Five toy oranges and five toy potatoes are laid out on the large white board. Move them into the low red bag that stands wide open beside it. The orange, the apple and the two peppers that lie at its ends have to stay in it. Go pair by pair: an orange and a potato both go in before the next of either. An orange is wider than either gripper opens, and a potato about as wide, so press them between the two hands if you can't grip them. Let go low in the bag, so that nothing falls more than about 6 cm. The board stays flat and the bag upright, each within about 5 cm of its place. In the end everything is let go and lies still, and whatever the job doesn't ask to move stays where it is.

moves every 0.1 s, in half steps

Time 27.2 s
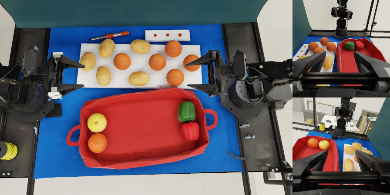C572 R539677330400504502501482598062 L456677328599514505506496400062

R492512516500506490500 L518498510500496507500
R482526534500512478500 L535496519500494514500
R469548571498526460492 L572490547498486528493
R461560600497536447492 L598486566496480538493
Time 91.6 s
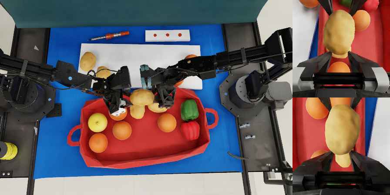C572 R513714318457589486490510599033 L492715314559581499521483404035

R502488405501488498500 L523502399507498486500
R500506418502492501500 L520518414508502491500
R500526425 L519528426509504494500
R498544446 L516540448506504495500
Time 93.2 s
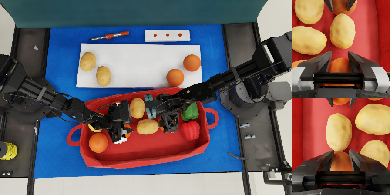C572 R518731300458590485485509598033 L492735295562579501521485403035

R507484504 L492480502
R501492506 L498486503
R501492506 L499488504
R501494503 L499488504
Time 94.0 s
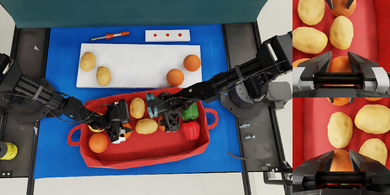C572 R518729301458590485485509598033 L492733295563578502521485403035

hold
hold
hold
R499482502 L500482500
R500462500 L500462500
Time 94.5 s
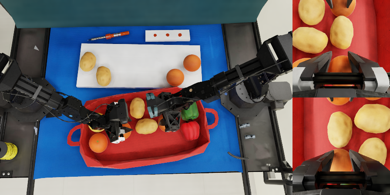C572 R519729301458590485486509599033 L491732296562578502521486403035

R503428509 L510426510498502499500
R506400516501502503500 L519402518
R527418552505510503500 L547414563497504498500
R550448583508516503500 L569442605500508500500
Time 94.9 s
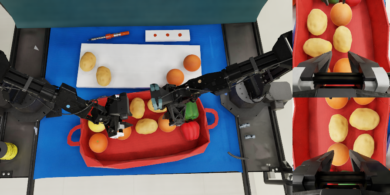C572 R523714307457589488489508599033 L494719301562579501512492401035

R566484605509520501500 L586470633500508500500
R574504611510520500500 L591486639497508501500
R577514611511520498500 L592498635497510501500
R578516609511520498500 L590500634497512501500
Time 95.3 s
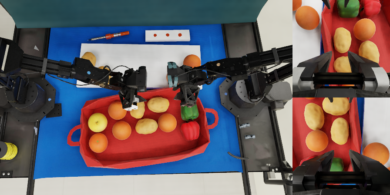C572 R535713326455589499503502600033 L508717326560580498500497400035

R575516604508520498500 L587500629498510499500
R571518599508518498500 L583498624500510500500
R560522582507514497500 L572502604501510498500
R552526566505512496500 L561506588501508498500
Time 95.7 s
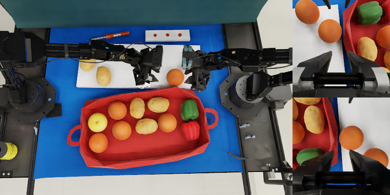C572 R547715343454588509513497599033 L519718345558581495492500400035

R534530542502508497500 L545512562
R521534526501506496500 L532516541499502497500
R508526510 L521510522
R503516502 L515500513
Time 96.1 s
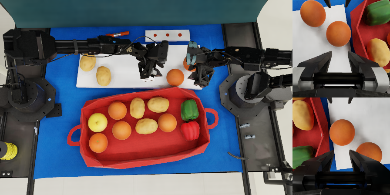C572 R550718348454588512517496598033 L523721351557582494489500401035

R501514498 L514492512
R500512500 L512492511
R501512498 L509494508
R501512498 L504498508
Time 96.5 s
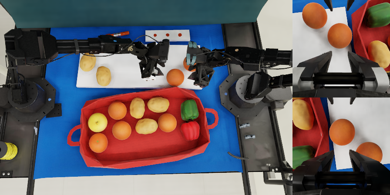C572 R550719348455589512517496598033 L524721352559581494489500401035

R501510498 L504496505
R499506497
hold
hold
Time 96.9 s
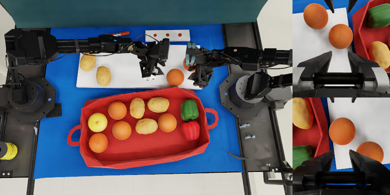C572 R550720348456589511517496598033 L525720352559581494490500401035

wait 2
R497518501500502500500 L503520499500504500500
R497538501500506500500 L506540499
R497566501500506500500 L506566499500506500500
R498584499500504500500 L504582501500506500500
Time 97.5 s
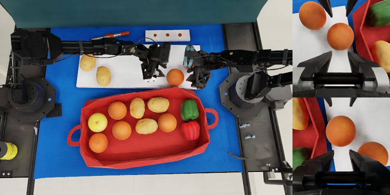C572 R550727349456589513520496598033 L527727352560580493486501401035

R499576497 L497582501
R501562496 L493572500
R502536494 L491544499
R501516496 L488526499
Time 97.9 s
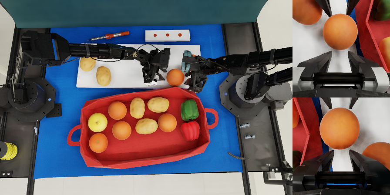C572 R550737349456589513521496598033 L527736352560580492485501401035

R502506497 L488514499
R503502495 L490510500
R503502495 L490510500
R502500497 L490510500
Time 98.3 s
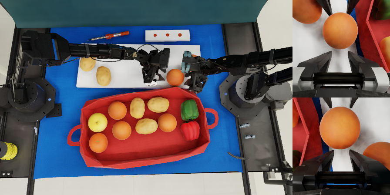C572 R550737349456589513521496598033 L527737353560580492485501401035

R488500499 L505508496
R474500502 L522504493
R471498504 L529496493
R469492506 L528488490
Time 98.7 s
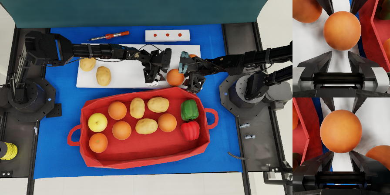C572 R548738348458590513520496598033 L528739353558581492487500401035

R479478505 L520464489
R488464504 L512440489
R489440502 L512410489
R489422502 L513382492502502494500
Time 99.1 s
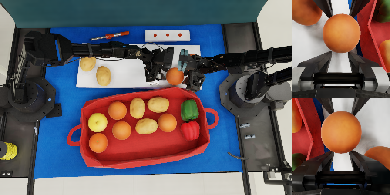C572 R547733349458590512521496598033 L528734353555583491487498401035

R491424503 L513382492503502492500
R491432503 L512394493504502491500
R488460504 L512450496504502491500
R488486504 L512498493501502491500
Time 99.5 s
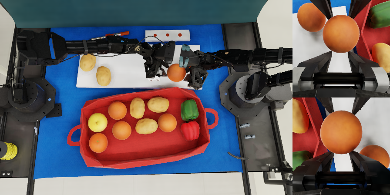C572 R547726349458590512520496598033 L529725353556582491486499401035

R488494504 L513502495500500493500
R488492504 L509500494
R488490504 L508494496
R489490502 L508492496
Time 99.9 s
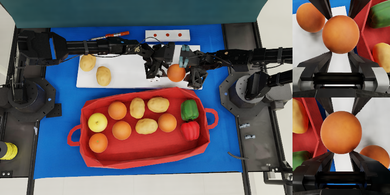C572 R547726349458590512520496598033 L529727352557582491486500401035

R489490502 L508492496
R489490502 L508492496
R489490502 L508492496
R489490502 L508492496
R489490502 L508492496
R489490502 L508492496
R491492503 L508492496
R491492503 L508492496
R491492503 L508492496
R490492500 L508492496
R491492503 L508492496
R492492502 L508492496
R492492502 L508492496
R492492502 L508492496
R492492502 L508492496
R492492502 L508492496
R492480502 L508478496
R492468502 L508462496
R489442498 L507430490
R489420495 L506400487
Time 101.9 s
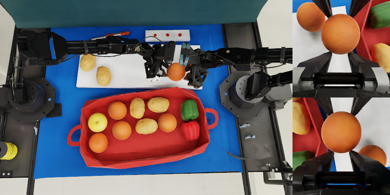C572 R547721349458590513521496598033 L529724352556583491487498401035

R475420454498494503500 L493396447500498493500
R464430418496490502500 L481410407498494492500
R452454385493484503500 L470438370497492491500
R447472375493482503500 L465462360494490491500
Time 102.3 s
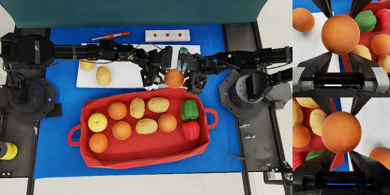C572 R543712337458591509518499598033 L525715340556582491491495400035

R446484374493482503500 L462474360494488491500
R445484378493484503500 L460476367496488492500
R444484380492484504500 L459476368496490492500
R444484380492486504500 L460476371496490492500
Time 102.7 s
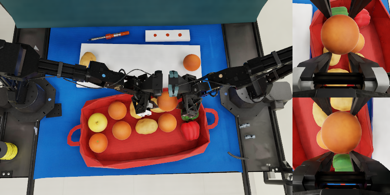C572 R535712312459591498507505600033 L517715312558581492502488401035

R445484385494488505500 L461478377496492492500
R446486391494488505500 L463480383498492492500
R451494401495492504500 L465490394500496493500
R454504408498496503500 L467500403503500492500
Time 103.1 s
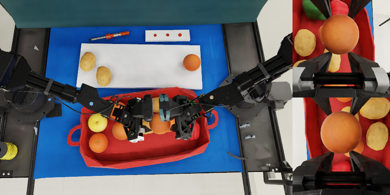C572 R528712291459591492500509600033 L510715290560580492508484402035

R461520423 L475518420503502495500
R467534434 L480534430506504495500
R474548460 L489554459507504497500
R479554478 L495566475507504497500
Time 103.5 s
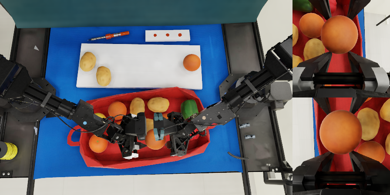C572 R524719280459591491499509600033 L506719278561579491508483402035

R486552493 L501566488506504499500
R489550502 L504562498506502499500
R490542508 L505552503506502499500
R490534510 L504544505506504499500
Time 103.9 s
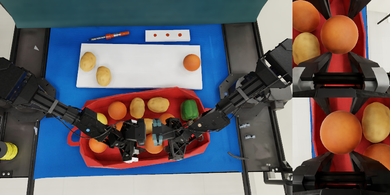C572 R523730277459591491499509600033 L505731275561579491508483402035

R490524510 L504532505506504499500
R492518512 L504528508
R500506514 L497518508
R506498516 L489508509
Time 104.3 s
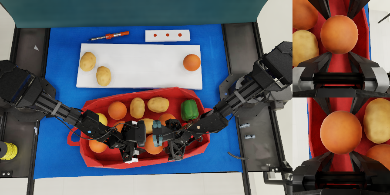C572 R524734277458591491499509600033 L505735275561579491507484402035

R514484515 L480494508
R520472513 L474482506
R515470510 L482476502
R510478507 L489484502
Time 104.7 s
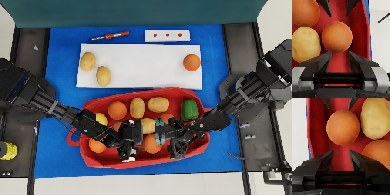C572 R526732278458590492500509600033 L503734276561579491507484402035

R507486504 L493492503
R504488505 L496492502
R504488505 L497492505
R504488505 L497492505
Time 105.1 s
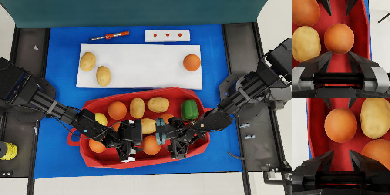C572 R526731278458590492500509600033 L502733276561579492507484402035

R504490505 L498494503
R502496504 L499496502
hold
hold
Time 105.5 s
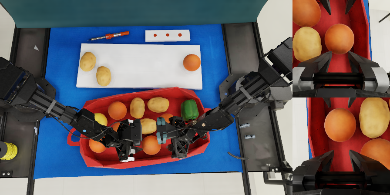C572 R526730279458590492500509600033 L502733276561579492507485401035

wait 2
R500480500 L500482500
R500460500 L500462500
R489424509 L494424508
R477398516499498504500 L489396517497496501500
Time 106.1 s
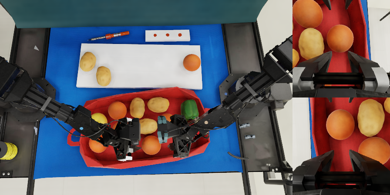C572 R527723279458591493499507600033 L500726278560580493506487401035

R446416558500496510500 L465410556498492503500
R417446601501498513500 L441440590500490507500
R400476630502500516500 L422480621502488511500
R395488634502500516500 L415500629503488514500
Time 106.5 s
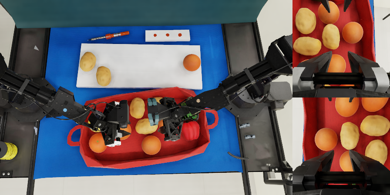C572 R515715296453588492493505600033 L489715292557582496509489401035

R397496631502498516500 L412506626503488514500
R396504628500498514500 L411510623503488514500
R397506631500500514500 L411512623503488514500
R397504633500500514500 L411514623504488515500
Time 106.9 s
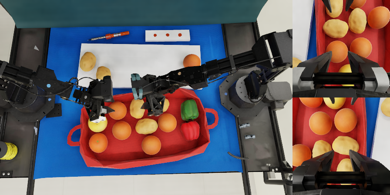C572 R498715318446584492487501599033 L473715314552585502515493401035

R396504635500500514500 L410514622503488517500
R396502635500500514500 L410514622502488516500
R400502630500500514500 L413516617500488514500
R406502625500500514500 L416516610500488514500
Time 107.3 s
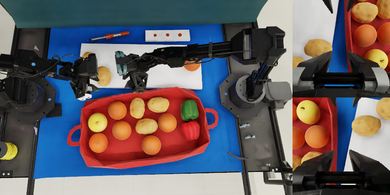C572 R481717339440579491483498599033 L456715336546589508519499402035

R420504607500500514500 L429522590500488514500
R433508592499500512500 L441524576499490512500
R452514564499500509500 L461532551496492509500
R466520542498502506500 L475536534496492507500
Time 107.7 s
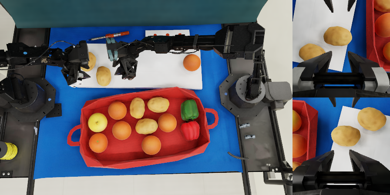C572 R472720353436576491482497598033 L447717348542590511523502403035

R479510524 L490530515496494507500
R485500514 L498522506497498505500
R489494512 L501518503
R491492513 L501518503497498505500
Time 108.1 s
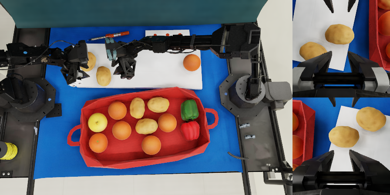C572 R471721353436576490482497598033 L446718349541590512523502403035

R491492513 L501518503497496505500
R491494513 L502516504495496504500
R495496511 L502510504
R497498508 L501506503
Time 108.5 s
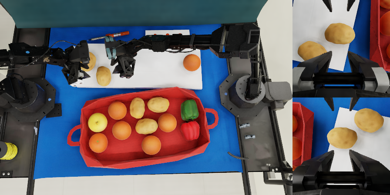C572 R470721355435575491483497598033 L446720349539591510524501403035

R498498503
hold
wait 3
R497522498503506499500 L502520504504506501500
R493542496506512502500 L503542507507512500500
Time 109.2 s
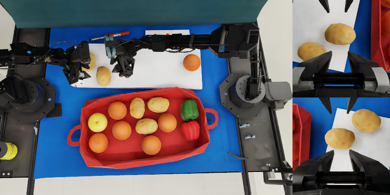C572 R469721357433574494486496599033 L446722350540591511522502402035

R496574492507512500500 L501572506506514502500
R500600483506510499500 L498592506506510502500
R503596481502504497500 L498584503
R506578485 L497570501
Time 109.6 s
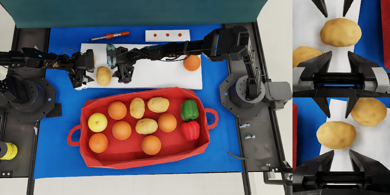C572 R467735356433574500491492599033 L447736351540591512515506401035

R506546487 L495540497
R506524487 L495518497
R508514488 L495506497
R508512488 L496504495
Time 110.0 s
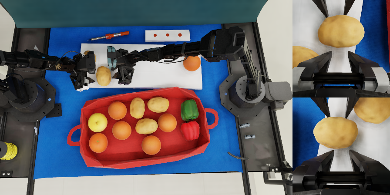C572 R467738356433574501492492599033 L447739352540591512516506402035

R507512486 L495504497
R508510488 L495504497
R492508487 L509502497
R477504487 L526500501
